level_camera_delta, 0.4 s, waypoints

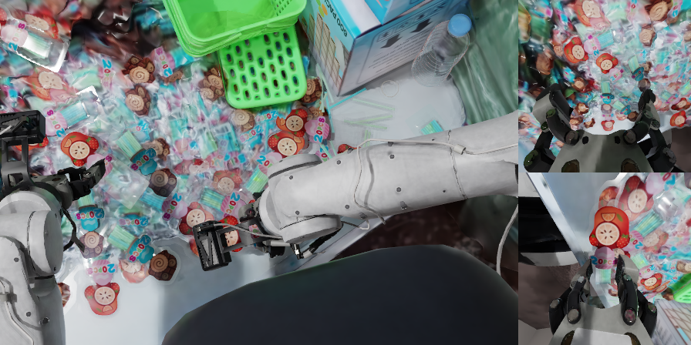R -2 1046 114, -25 97 -7, -28 0 96, 42. L -303 958 196, -7 83 55, 99 0 12, 120. Camera 1123, 0 98 20, 100 0 0

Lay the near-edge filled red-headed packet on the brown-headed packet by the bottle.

R547499529499535501496
